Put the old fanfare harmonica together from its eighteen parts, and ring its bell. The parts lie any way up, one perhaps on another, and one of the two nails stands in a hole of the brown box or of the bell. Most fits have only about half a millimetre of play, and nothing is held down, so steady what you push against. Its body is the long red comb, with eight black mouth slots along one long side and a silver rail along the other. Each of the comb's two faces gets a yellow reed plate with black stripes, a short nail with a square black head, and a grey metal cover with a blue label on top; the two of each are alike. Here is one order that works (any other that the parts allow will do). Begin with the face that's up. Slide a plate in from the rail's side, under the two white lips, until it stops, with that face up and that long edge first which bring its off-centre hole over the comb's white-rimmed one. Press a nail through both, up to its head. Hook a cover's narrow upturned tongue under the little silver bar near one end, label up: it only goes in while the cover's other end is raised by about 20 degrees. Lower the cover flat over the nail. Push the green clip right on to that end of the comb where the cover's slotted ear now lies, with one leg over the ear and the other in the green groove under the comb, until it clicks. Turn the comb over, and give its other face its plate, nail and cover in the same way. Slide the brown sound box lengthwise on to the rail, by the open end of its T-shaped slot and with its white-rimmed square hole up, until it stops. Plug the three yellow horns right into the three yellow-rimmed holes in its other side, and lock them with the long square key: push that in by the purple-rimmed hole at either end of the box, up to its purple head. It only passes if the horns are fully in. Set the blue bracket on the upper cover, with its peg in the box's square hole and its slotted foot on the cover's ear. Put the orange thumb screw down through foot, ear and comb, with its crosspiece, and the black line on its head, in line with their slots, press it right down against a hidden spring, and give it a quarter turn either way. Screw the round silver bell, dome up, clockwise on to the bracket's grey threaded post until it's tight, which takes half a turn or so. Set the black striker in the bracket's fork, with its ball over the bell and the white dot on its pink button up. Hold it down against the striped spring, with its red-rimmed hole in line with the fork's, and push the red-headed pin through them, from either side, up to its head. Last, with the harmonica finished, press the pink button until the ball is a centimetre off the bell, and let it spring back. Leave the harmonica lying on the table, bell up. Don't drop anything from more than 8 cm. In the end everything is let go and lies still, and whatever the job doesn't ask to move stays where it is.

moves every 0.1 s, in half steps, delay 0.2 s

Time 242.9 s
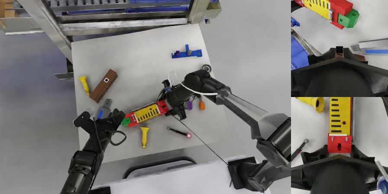C574 R521686291465592484460501592050 L475668282517571569434560455014

L529488508477476462490
L529490506477476462490
L532490505475476462490
L534490503475476464490
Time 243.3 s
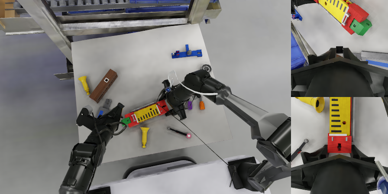C574 R521686291465592484460501592050 L479667284521574564455565439014

L536490502473476464490
L539490500473476464490
L541492499471478463490
L543492499471478463490
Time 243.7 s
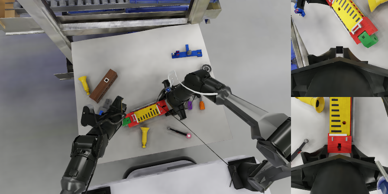C574 R521686291465592484460501592050 L483666286527577558478563426014

L546492497469478463490
L546490494467478464490
L549490492467480464490
L551492490465480464490
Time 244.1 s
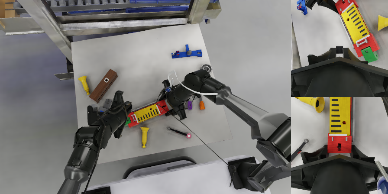C574 R521686291465592484460501592050 L489667287533580551499554416014

L552492488465482464490
L554492487462482465490
L554490485460482465490
L552490485462484467490
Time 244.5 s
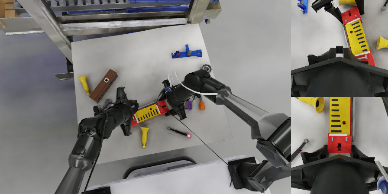C574 R521686291465592484460501592050 L495667289540581543519538410014

L549488482465486470490
L545486479469490473490
L536484477477496481490
L534484477479498481490
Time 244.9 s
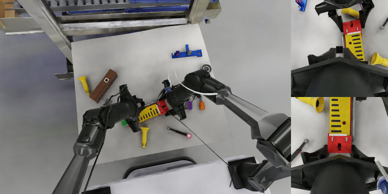C574 R521686291465592484460501592050 L500669290546581535533521408014

L534484475479498483490
L536484475476498480490
L536484473474496480490
L534484473477498481490
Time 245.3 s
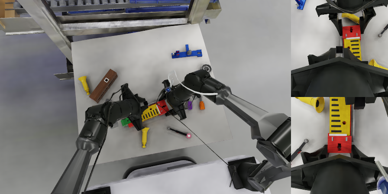C574 R521686291465592484460501592050 L502670291549581532538513408014

L528482473483500484490
L524478472486504487490
L522476472490506490490
L520476472490506490490
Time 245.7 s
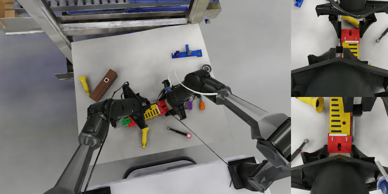C574 R521686291465592484460501592050 L504671291551581529542506409014

L520476472490506490490
L520476472490506490490
L516478475491506492490
L511484478495504495490
